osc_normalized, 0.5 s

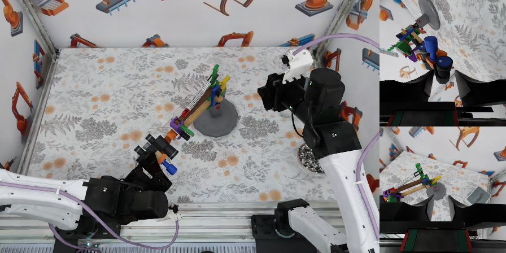R 298 -219 333, 88 36 -30, 38 -93 -1, 40. L 139 111 189, 75 -32 -58, -32 60 -74, 59. Camera -177 -3 948, 50 -1 -87, 0 -100 1

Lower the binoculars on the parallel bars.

[0.000, 0.000, 0.000, 0.000, 0.000, 0.000, 0.13, -0.003, 0.002, -0.003, 0.000, -0.002, -0.010, 1.00]
